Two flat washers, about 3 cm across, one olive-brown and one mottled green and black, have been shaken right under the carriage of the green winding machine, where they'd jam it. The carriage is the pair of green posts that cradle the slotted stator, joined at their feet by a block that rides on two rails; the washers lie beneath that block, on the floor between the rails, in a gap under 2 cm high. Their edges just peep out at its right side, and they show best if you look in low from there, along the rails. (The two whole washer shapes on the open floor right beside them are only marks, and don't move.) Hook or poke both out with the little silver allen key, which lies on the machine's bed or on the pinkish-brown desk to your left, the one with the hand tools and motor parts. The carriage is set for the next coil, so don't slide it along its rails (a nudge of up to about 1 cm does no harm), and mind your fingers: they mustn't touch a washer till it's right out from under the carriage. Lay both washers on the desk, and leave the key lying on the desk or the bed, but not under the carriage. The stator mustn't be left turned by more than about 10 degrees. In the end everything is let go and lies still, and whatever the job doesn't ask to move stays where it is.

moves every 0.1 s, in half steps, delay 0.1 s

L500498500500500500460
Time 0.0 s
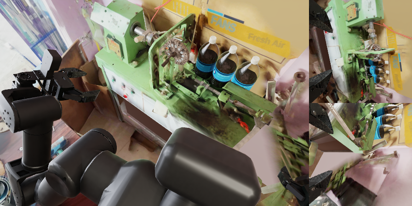C560 R624689296519557580597500477094e557681198 L443659366563558552564500423095e407671275

L500496500500500500460
L500496500500500500460
L500496500500500500460e492492496
L500498500500500500464e492492495
L496500500501500502474
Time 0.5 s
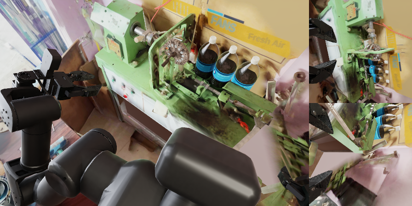C560 R624689296519557580597500477094e557681198 L443659366563558552564500423038e407670275

L498500501500500500486
L500500500500500500495
hold
hold
hold
L499502503e500500500
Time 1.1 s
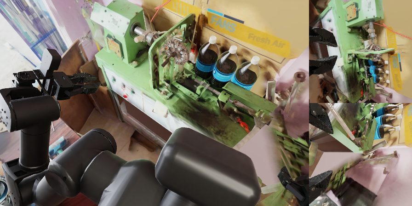C560 R624689296519557580597500477094e557681198 L443659366563558552564500423025e406669275

L498510505e499500496
L496520512498498501500e499498492
L494532517497498503500e498498490
L491540522e498496488
L491550527496498501500e497496482
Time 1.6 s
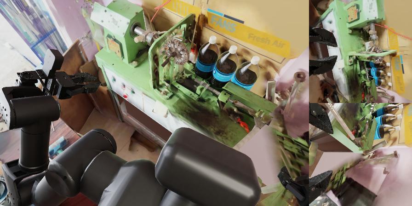C560 R624689296519557580597500477094e557681198 L442664370561559553564502423025e406669273

L490560529496496501500e498494477
L492564531498496501500e497494475
L489570532499492498500e498494471
L487576533499490496500e498492471
L486580531498488494500e497490469
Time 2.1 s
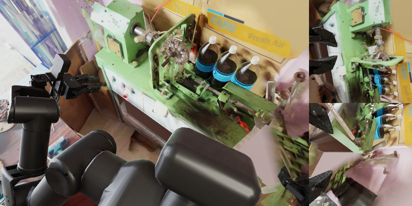C560 R624689296519557580597500477094e557681198 L439679380558558557569502428025e405667267

L482582530500484494500e497490469
L474586527499478492500e497488465
L466588523498474490500e497486465
L455590517498468490500e497486465
L442592511498464490500e499484464
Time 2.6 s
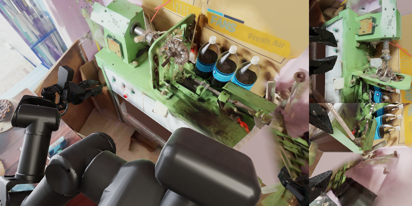C560 R624689296519557580597500477094e557681198 L432698389548552570583498444025e404665260

L430596501496460491500e497484465
L415598489493456492500e498482467
L402600477491452493500e498482467
L390600464490450497500e499480468
L382600448489448498500e499480468
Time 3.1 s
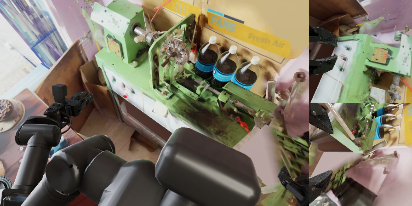C560 R624689296519557580597500477094e557681198 L409720388519552583598492483025e404661252

L379596434487448500500e500480470
L378590420486450503500e500482472
L383582411486452503500e501482474
L390572407487456505500e500484477
L402562409487460505500e499486481
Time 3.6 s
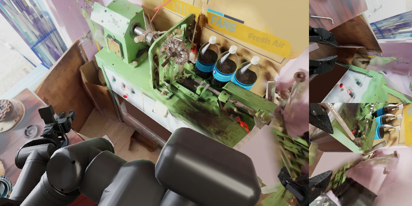C560 R624689296519557580597500477094e557681198 L378740370481560578596494528025e404657246

L416552414487466505500e501488485
L434540426489474504500e500490487
L450528442493480503500e500492489
L471516464497488503500e500494494
L489508483e500498496
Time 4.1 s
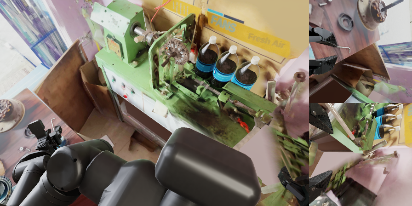C560 R624689296519557580597500477094e557681198 L362748354463564568587500548025e404654243

L500504494
hold
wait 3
L496508501e500504506
L486526514e500518522
L477546530503504501500e502536544
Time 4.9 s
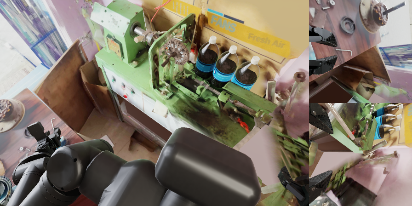C560 R624689296519557580597500477094e557681198 L361751353462564567587501549025e404656245

L473554542504506500500e505544558
L474556540504504500500e506544562
L480546537503504501500e507538557
L488530526e506524538
L495510515e503512518
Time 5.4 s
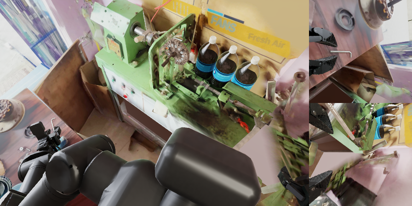C560 R624689296519557580597500477094e557681198 L355762361465562570589500545025e405664256

L501500508
L501500504
L501500504
hold
L501498504
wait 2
L501500502e503502501
L501502502e503504503
L500504500e503504503
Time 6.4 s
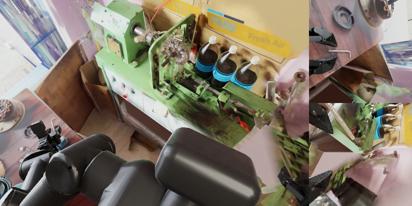C560 R624689296519557580597500477094e557681198 L355762363465562570589500545025e405665257

L497504497e503502501
hold
hold
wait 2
L500502500e504504500
L500504500e504504500
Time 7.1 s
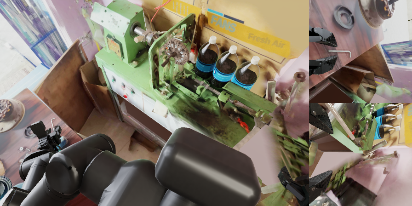C560 R624689296519557580597500477094e557681198 L355763362465562570589500545025e406665258

L500504500e503504501
Le501502502
hold
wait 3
L502502499e504502500
L500504500e504504500
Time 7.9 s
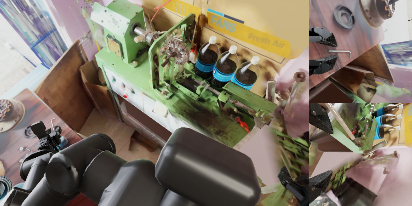C560 R624689296519557580597500477094e557681198 L355764362465562570589500545025e406666258

L500504500e503504503
Le501502502
hold
hold
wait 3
L499502498501500502475
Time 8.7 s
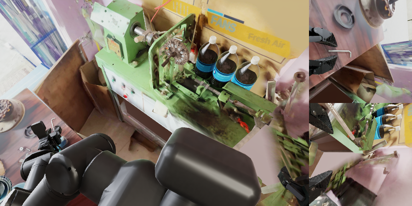C560 R624689296519557580597500477094e557681198 L355764363465562570589500545025e407666258

L499502498500500500475
L501504497500500500483
L500504496
L500504496
L500504496
L500504496
L501504497
L501502497
L500502496
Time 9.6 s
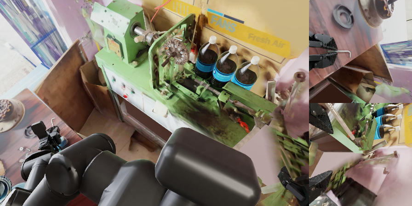C560 R624689296519557580597500477094e557681198 L355763363464561571589500545005e405665258

L501502497
L501502497
L501502497
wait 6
L500482513502506506496e493494498
L508426557507524523496e472474500
L537350616517550545496e446448505
L602288665528576558496e428424514
L694282652533592558496e423410522
L644372583520560531496e452440516
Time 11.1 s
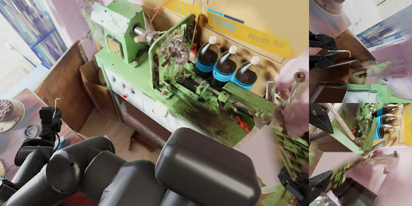C560 R624689296519557580597500477094e557681198 L374729388484538591594534503005e396655260

L691394544519564523496e457440522
L772382513525584527496e452424533
L716406511520564514496e466446530
L690440465513554506496e476454526
L702440439512558504496e477450530
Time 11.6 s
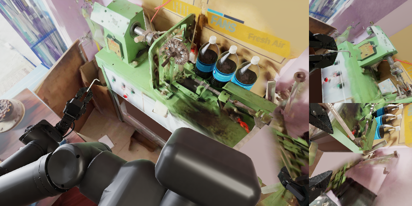C560 R624689296519557580597500477094e557681198 L421709391527525593577551463005e387641266

L678442446510550498496e481460529
L573476473504522499496e492482514
L523488493502506499496
L511488500
L511486502
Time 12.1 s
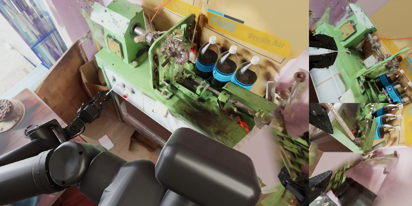C560 R624689296519557580597500477094e557681198 L443703383546523586568553450005e384635269

L510486503
L510486505
L508490504
L505494502
L504496500
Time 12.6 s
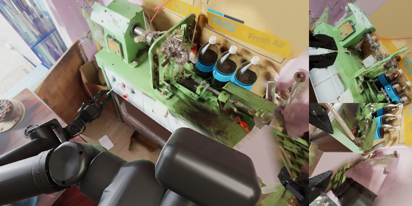C560 R624689296519557580597500477094e557681198 L443702384547521586568553450005e384635269

hold
hold
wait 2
L530492500504510499496e500506511
L609472489511532500496e500514534
L701444467520560503496e501520566
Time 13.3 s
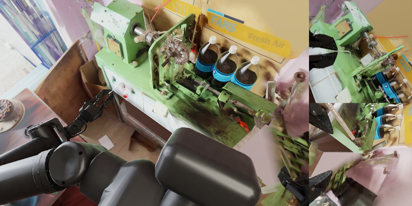C560 R624689296519557580597500477094e557681198 L452700383555519581562555445005e384636274

L760418430529582504496e504520590
L764410390538592509496e510514605
L728420361542592514496e514504606
L673440356540582517496e514494595
L613464379535564515496e514490576
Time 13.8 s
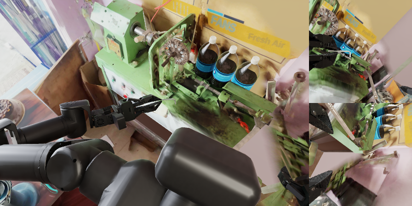C560 R624689296519557580597500477094e557681198 L511682354596512524505579439005e386638293

L560482422522538509496e509492548
L523492470510514503496e504496518
L506498493
hold
hold
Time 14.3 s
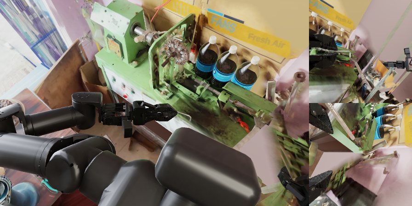C560 R624689296519557580597500477094e557681198 L518680345599514509493585448005e387637301

hold
R500498500500500500460
R500494500500500500460
R500496500500500500460
R501496502500500500460
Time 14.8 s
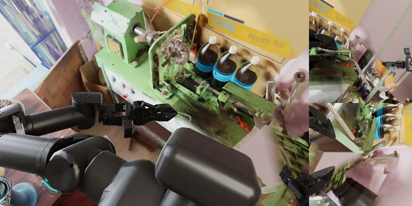C560 R624689296519557580597500477060e557681198 L518680345599514509493585448005e387637301

R500498500500500500466
R501498502500500500476
R500498500500500500487
R500498500500500500495
hold
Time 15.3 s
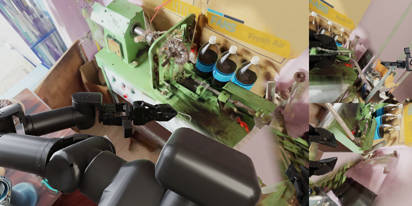C560 R624689296519557580597500477027e558682198 L518680345599514509493585448005e387637301

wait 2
R495498508502496499500e500500500
R480494533504488500500e510502505
R458490565509478501500e524502512
R434480593513468501500e536504521
R408474609515460505500e548504527
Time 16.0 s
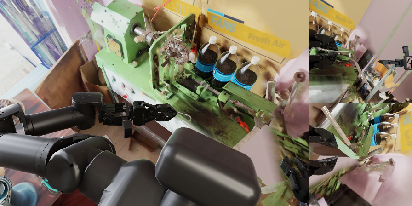C560 R616686307507552585600502491026e563682200 L518680345599514509493585448005e387637301

R387466619517454506500e560500535
R369460617519448506500e567498537
R351462605517444506500e571492542
R340464586514444510500e576488544
R337466566511444511500e578480543
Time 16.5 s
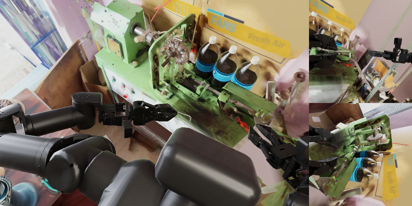C560 R580677334462537585592508537026e578680209 L518680345599514509493585448005e387637301

R345472543509446512500e580474543
R357482522503452514500e577468540
R375494504497458516500e573464537
R397498494494464517500e570460533
R423506488489472517500e564458529
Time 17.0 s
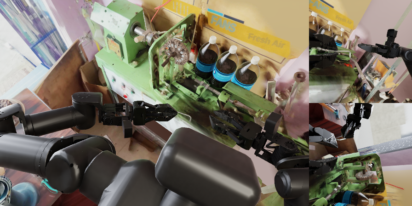C560 R544672339426526562567520571026e596673218 L518680345599514509493585448005e387637301

R444512487487478516500e559456525
R463516488484486515500e552458519
R484518491483492513500e544460515
R496516495485496510500e538464511
R504516500486500507500e529470508
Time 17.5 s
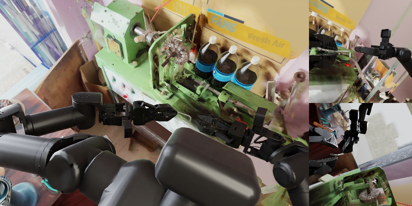C560 R534674335416521549554538575026e607664222 L518680345599514509493585448005e387637301

R507512502489500506500e521478505
R507508502493502505500e512486504
R505504502e506494500
hold
hold
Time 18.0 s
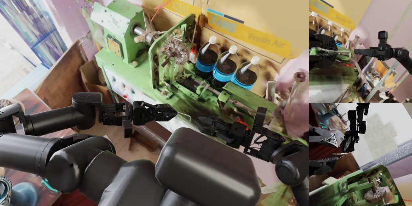C560 R535676335415521548553544573026e610661224 L518680345599514509493585448005e387637301

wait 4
R485506512499498503500e492508518
R456516531494494507500e475524552
R441516537493492509500e469528565
R459502522496494506500e481516539
R488496507
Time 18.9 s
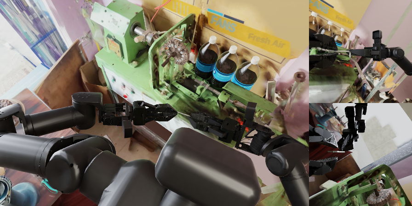C560 R527679340413520545548549572026e607664230 L518680345599514509493585448005e387637301

R498496501
hold
hold
R498498501501500502474
R498498501501500502474
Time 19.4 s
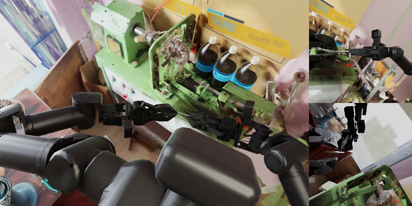C560 R527679341413520545548549572019e607664232 L518680345599514509493585448005e387637301

R500500500500500500481
R500500500500500500495
R500500500500500500495
R500500500500500500495
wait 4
L500500500500500500520
L500500500500500500520
L500500500500500500516
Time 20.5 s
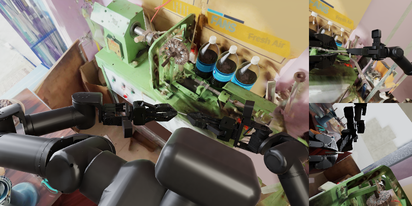C560 R527678341413519545548549572005e607664232 L518680345599514509493585448017e387637301

L500500500500500500507
hold
hold
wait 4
L494500500499504498500
L489498500499506496500
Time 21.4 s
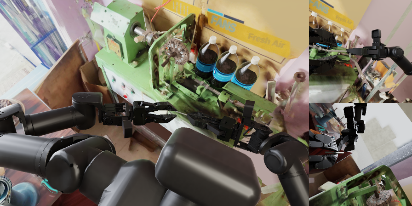C560 R527678341413519545548549572005e607664232 L518680344599513508493585448023e388637302

L486502503499506498500
L490502502499506498500
L493502503
L494500502499504498500
L492498501
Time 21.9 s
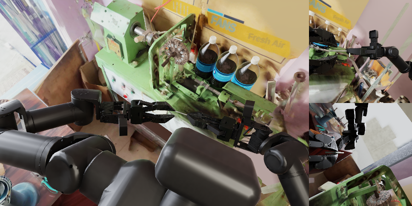C560 R527678341413519545548549572005e607664232 L516679344599511503492585447023e388636305

L493502503501504497500
L493500503
L493502503499504498500
L494500502
L494502502500502500500
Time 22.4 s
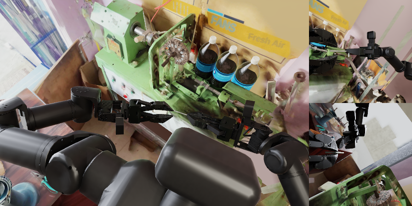C560 R527678341413519545548549572005e607664232 L514679344600509500492585448023e389635307

L496500501
R500500500511498494495 L494500502499502498500
R500500500522494490495 L494500502
R499500496526492488495 L494502502499504498500
R500504496523494487495 L494500500
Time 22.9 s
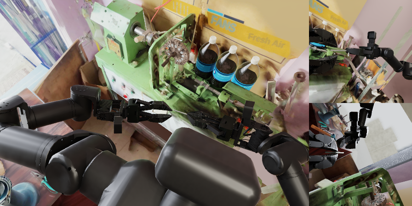C560 R527678341413519545549537579005e607664231 L513679344600507497493585447023e389635308

R499502496523494487495 L495502504502502499500
R499502496525494486495 L494500502501502497500
R499502496525494486495 L494500502499504498500
R500502496520494490495 L494502502
R500502496550488475495 L497502503
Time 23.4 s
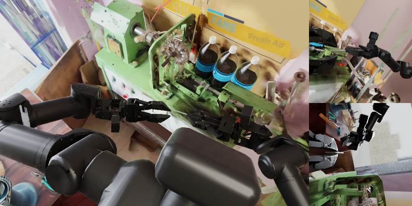C560 R527678341412519544547513587005e607664230 L512679344600506495492585448023e390635310

R502504499583482458495
R497508493591478453495
R500510496591480453495
R499506498591480453495
R501504502591480453495
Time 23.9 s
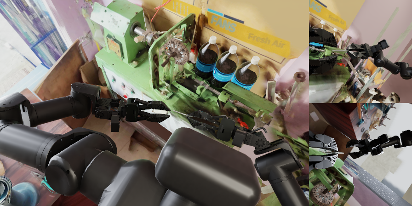C560 R527679340413520545518428567005e605666231 L512679344600506495492585448023e390635310

R504498505593480452495
R507494508593480452495
R505490509588480456495
R505488509555488475495
R503486507551490477495
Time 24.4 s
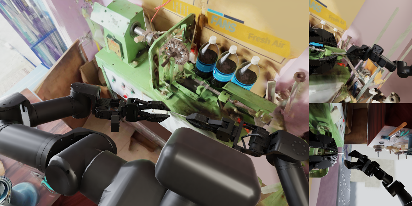C560 R527680341413520545478402500005e604666237 L512679344600506495492585448023e390635310

R500492500544490479495
R499488498551488477495
R500494500543490478495
R499492498556488473495
R502496499545490477495
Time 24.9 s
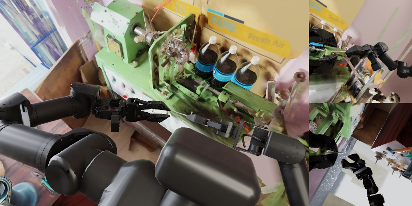C560 R528679342413519546459421455005e604666236 L512679344600506495492585448023e390635310

R496500489550486473495
R498500494568484464495
R496502489543488478495
R495504487511494494495
R501502497
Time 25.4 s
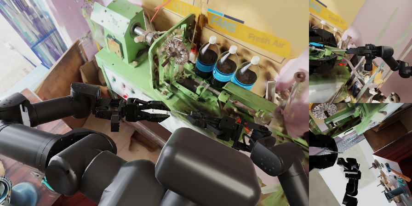C560 R527678341413519545452451427005e606665232 L512679344600506495492585448023e390635310

hold
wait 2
L513502501501498502500e500510496
L534506506503494507500e503524486
L541502506503494507500e504530483
L524494502e503518490
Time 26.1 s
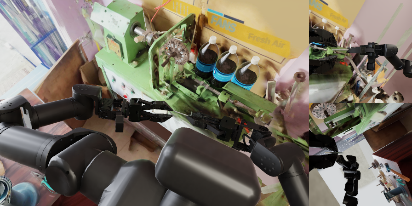C560 R527679341413519544452451427005e606665232 L516681345599511498490585449023e390637308

L509494501
hold
hold
hold
L500500500499500498477
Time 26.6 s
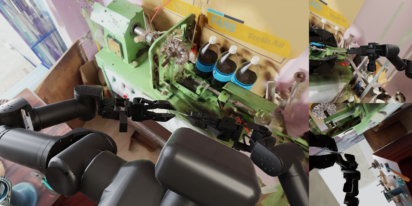C560 R527679341413519544452451427005e606665232 L518680345599510498490585449023e391639308

L500500500500500500477
L500500500500500500484
hold
hold
hold
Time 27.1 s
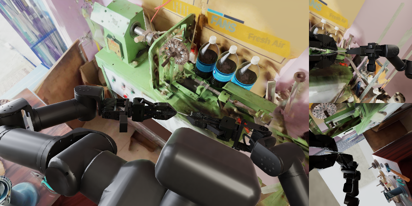C560 R527679341413519544452451427005e606665232 L518680345599510498490585449005e391639307

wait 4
R500500500500500500521
R500500500500500500521
R500500500500500500518
R500500500500500500508
hold
hold
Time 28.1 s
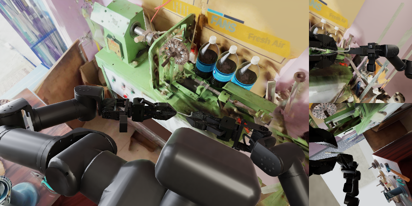C560 R527679341413519544452451427025e607664231 L518680345599510498490585449005e391639307

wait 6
R511500496497502499500e502498495
R539500485495502493500e509494484
R577498471491504486500e517486470
R608496457487506482500e522478457
R628492442483508478500e526472450
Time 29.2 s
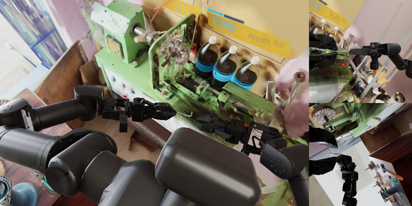C560 R540678335415529544448450431025e609662227 L518680345599510498490585449005e391639307

R633490429481510477500e526468445
R629488424480512475500e524466444
R613488426481512477500e520468450
R588488437485510482500e515472460
R553492459491508488500e509482473
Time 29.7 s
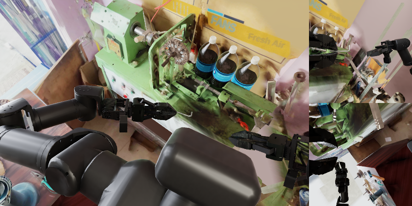C560 R568676316426552543433451444025e615655217 L518680345599510498490585449005e391639307

R522498483496504495500e503494486
R505500496
hold
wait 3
L506492511496494495496e501504497
L518472538488480485496e505514496
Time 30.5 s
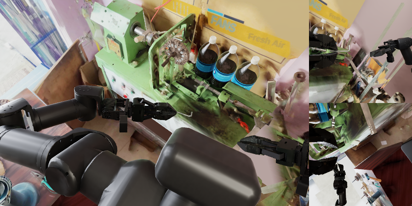C560 R571676314428554543431451446025e616653214 L518680346600509499492585448005e391641307

L530450574476464471496e511528496
L532442603464450460496e519540499
L526460621454442457496e527548503
L518494617447438460496e534554506
L514538601439438469496e540556511
